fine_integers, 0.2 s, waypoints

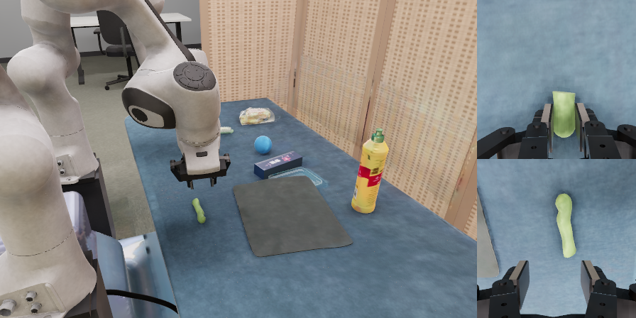R 332 -130 120, 9 41 -91, -99 15 -3, 42. L 411 203 25, -1 -21 -98, -100 -4 2, 17. Camera 184 -825 573, 29 83 -48, 94 -33 0
33157,-13004,12027,-18172,20876,3640,4156,41123,20321,2497,21420,-20598,2083,1724

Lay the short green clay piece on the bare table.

32494,-13052,12431,-18081,21035,3858,4170,41424,20254,2693,21324,-20952,2272,0
